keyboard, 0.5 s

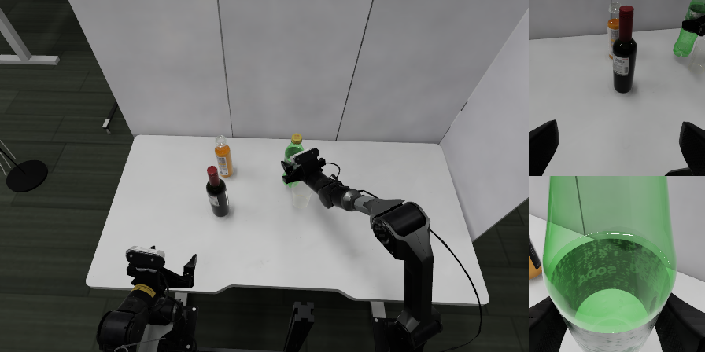R 85 882 664, -45 37 81, 87 0 48, 60. L -224 776 302, 18 52 84, 98 -1 -21, 99. Camera 1024, -1 82 57, 100 1 0

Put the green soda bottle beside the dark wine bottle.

R> a54 r5 s19 q5 x19
